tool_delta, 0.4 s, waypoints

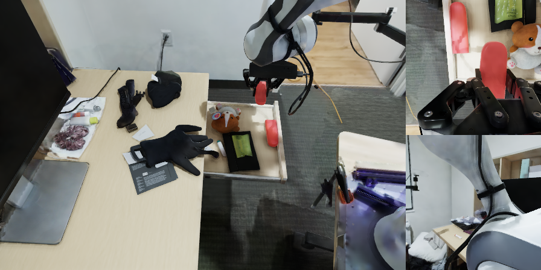R 200 654 711, 1 100 1, -100 1 9, 39. Camera 723, 0 78 62, 100 0 0

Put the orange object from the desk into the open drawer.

R487509543499501499461
